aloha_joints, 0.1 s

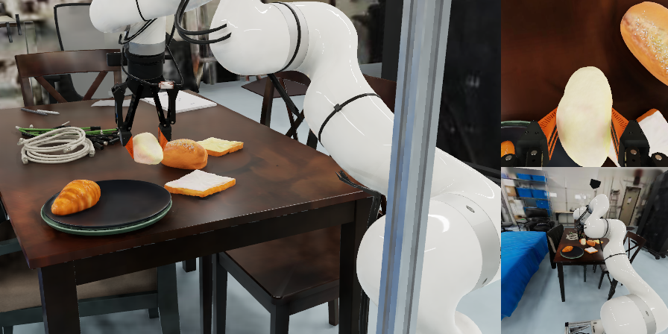R joints 8 -57 -129 -4 -60 17, 835 104 82, 21 -2 -98, -11 -99 0, 61. Camera -499 533 508, 84 -44 -32, -46 -89 0
[0.141, -0.991, -2.244, -0.061, -1.049, 0.296, 0.43]

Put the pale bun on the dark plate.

[0.161, -0.853, -2.031, -0.044, -0.970, 0.217, 0.15]
